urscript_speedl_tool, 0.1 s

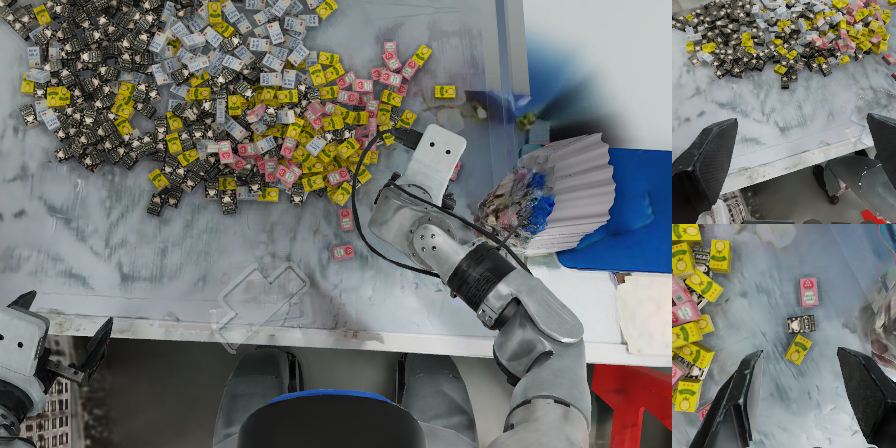R 112 1009 226, 26 89 37, 89 -7 -46, 48. L -281 879 66, 29 58 76, 94 -2 -34, 82. Camera 1076, 0 98 18, 100 0 0

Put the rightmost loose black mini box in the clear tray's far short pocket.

speedl(in_tool([-0.021, -0.006, 0.069, -0.01, 0.17, 0.14]), a=5) # right
rq_move(109) # right
speedl(in_tool([0.000, 0.000, 0.000, 0.00, 0.00, 0.00]), a=5) # left
rq_move(0) # left
